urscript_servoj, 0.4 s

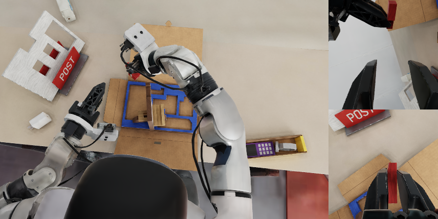R joints -94 -12 52 48 63 56 27, 351 121 122, 12 68 -72, 87 -42 -26, 11. L joints 22 63 -6 -58 63 28 -23, 262 172 148, 95 -19 -24, -17 33 -93, 36. Camera 83 -21 684, 29 6 -96, 19 -98 0
servoj([-1.6414, -0.2135, 0.9044, 0.8322, 1.0928, 0.9815, 0.4725]) # right
rq_move(219) # right
servoj([0.3835, 1.0970, -0.1003, -1.0118, 1.1028, 0.4803, -0.4092]) # left
rq_move(141) # left

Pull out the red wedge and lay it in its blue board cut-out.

servoj([-1.6643, -0.2587, 1.1295, 1.0178, 0.8680, 0.7128, 0.9115]) # right
rq_move(255) # right
servoj([0.3971, 1.1211, 0.0467, -1.0169, 0.7367, 0.3690, -0.4652]) # left
rq_move(119) # left
